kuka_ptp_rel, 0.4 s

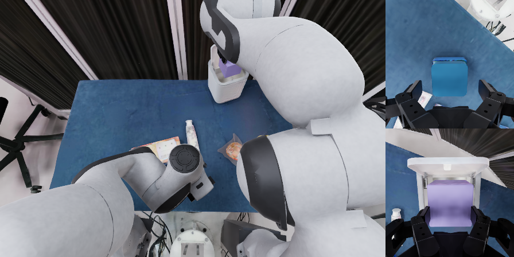R joints 37 25 -27 -93 12 115 -64, 649 -85 246, 0 0 -100, 43 -90 0, 60. L joints -34 -14 -12 -173 -8 159 53, 219 38 79, 0 0 -100, -69 73 0, 85. Camera 116 -1 863, 36 6 -93, 10 -99 -2

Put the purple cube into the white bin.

R: PTP_REL {A1 -1.04, A2 2.53, A3 1.54, A4 -2.70, A5 1.15, A6 5.15, A7 -0.74}
R: GRIP(19.6)
L: PTP_REL {A1 0.00, A2 0.12, A3 0.00, A4 0.00, A5 0.00, A6 0.08, A7 0.00}
L: GRIP(85.0)
